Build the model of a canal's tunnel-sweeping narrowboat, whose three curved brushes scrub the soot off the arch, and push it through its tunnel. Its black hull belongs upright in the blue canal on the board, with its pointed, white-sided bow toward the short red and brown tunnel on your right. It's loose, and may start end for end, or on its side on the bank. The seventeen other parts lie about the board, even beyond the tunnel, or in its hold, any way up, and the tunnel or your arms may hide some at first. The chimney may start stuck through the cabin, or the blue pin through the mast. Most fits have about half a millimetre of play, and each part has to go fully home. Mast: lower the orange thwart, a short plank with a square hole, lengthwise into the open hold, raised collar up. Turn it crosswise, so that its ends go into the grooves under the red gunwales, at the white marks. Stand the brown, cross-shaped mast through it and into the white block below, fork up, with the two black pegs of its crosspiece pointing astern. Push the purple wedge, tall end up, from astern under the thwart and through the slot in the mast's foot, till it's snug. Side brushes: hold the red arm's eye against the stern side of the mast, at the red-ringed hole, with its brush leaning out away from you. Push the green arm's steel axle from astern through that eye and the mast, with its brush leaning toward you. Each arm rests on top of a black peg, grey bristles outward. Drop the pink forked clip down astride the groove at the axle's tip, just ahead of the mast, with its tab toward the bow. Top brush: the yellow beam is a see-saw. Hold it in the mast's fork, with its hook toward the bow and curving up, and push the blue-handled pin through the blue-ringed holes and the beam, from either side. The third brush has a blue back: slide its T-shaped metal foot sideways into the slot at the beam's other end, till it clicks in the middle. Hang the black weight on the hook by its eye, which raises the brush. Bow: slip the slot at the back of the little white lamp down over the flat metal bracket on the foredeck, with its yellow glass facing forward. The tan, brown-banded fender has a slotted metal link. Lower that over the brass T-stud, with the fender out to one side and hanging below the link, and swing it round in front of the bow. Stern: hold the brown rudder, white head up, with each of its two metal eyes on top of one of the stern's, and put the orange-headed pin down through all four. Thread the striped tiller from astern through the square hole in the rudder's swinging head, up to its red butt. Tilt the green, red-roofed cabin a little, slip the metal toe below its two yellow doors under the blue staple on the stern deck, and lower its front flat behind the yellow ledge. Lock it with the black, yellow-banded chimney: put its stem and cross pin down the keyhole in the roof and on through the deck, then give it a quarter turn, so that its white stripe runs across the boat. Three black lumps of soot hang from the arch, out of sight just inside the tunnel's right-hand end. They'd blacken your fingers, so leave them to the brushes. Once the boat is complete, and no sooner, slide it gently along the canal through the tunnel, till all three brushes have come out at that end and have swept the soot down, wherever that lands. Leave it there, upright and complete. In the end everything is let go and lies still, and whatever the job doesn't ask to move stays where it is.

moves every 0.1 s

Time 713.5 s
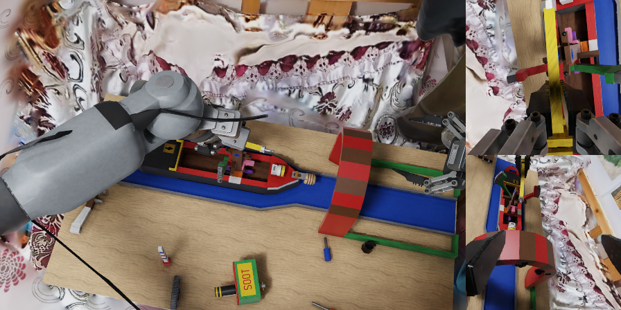C566 R572707346428549549528457586086e658678225 L502749369521593529475534409010e411669293

L499507498
L499504498
Le500496499
Le500495499
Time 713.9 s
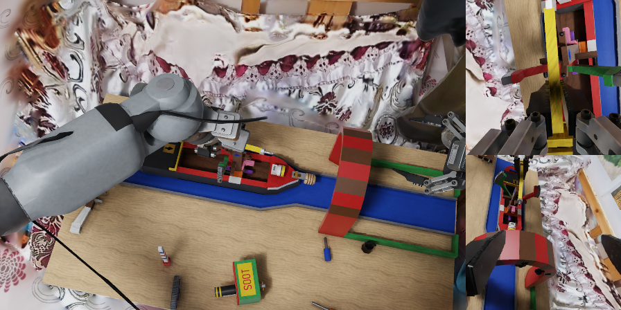C566 R572707346428549549528457586086e658678225 L501750368521594529475533409010e411669293

hold
hold
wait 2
L500502500
L500505499
